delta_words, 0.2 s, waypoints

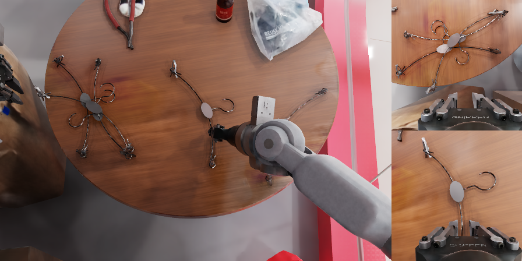R 45 1013 436, -37 82 44, 92 39 4, 19. L -387 866 456, 16 99 4, 13 2 -99, 25. Camera 1036, 0 92 40, 100 0 0

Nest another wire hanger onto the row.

R down 2 near 2 tipaway 0 open 1 L right 0 close 1
